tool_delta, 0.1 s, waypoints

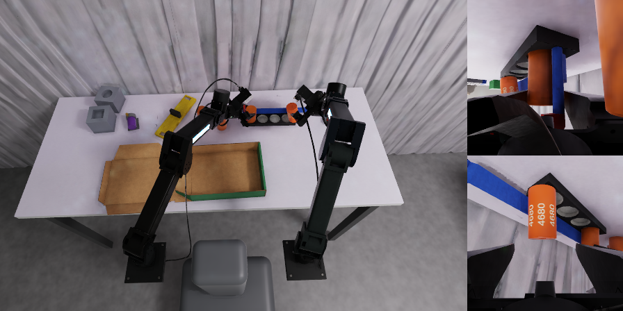R 256 878 729, -46 67 59, -69 14 -71, 80. L 58 932 761, 76 49 44, -50 -1 87, 46. Camera 1004, -1 87 50, 100 2 0

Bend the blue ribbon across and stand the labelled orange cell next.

R493506497497497496500 L500500500500500500454
